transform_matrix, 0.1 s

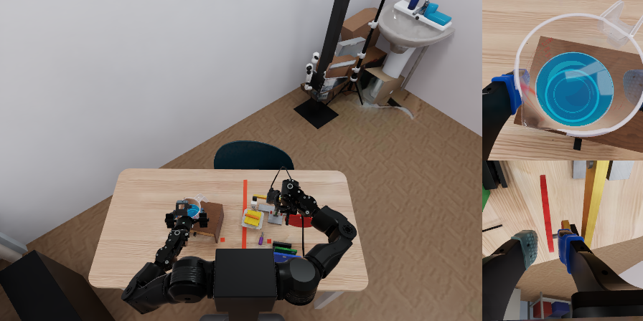R 317 -182 231, 10 -22 -97, 97 -19 14, 21. L 321 220 195, 80 2 -60, 3 -100 1, 87. Camera -180 -2 1279, 57 1 -82, 1 -100 -1
right matrix: 0.213 0.972 0.100 0.317 0.958 -0.188 -0.217 -0.182 -0.192 0.142 -0.971 0.231; gripper: 0.021
left matrix: 0.599 0.027 0.800 0.321 0.021 -1.000 0.017 0.220 0.800 0.006 -0.599 0.195; gripper: 0.087

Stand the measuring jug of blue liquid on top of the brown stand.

right matrix: 0.213 0.972 0.099 0.317 0.958 -0.187 -0.217 -0.182 -0.192 0.141 -0.971 0.231; gripper: 0.022
left matrix: 0.575 0.024 0.818 0.330 0.023 -1.000 0.013 0.206 0.818 0.011 -0.575 0.199; gripper: 0.072
